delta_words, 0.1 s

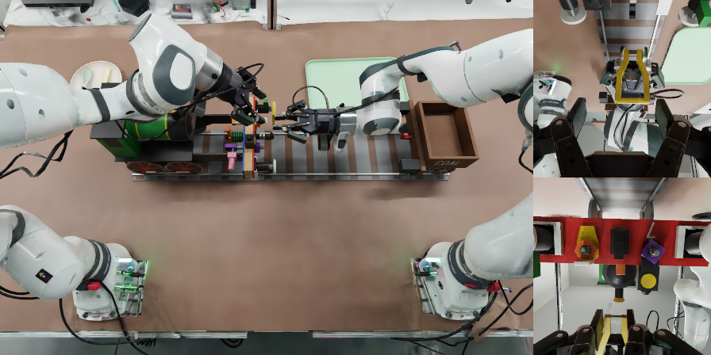R 22 814 480, -100 -1 -2, 2 6 -100, 25. L -16 720 467, 65 76 -3, 1 3 100, 72. Camera 1039, -1 94 35, 100 1 0

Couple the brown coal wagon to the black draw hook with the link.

R left 8 down 11 away 6 tipnear 1 tipright 1 close 25 L right 0 close 1
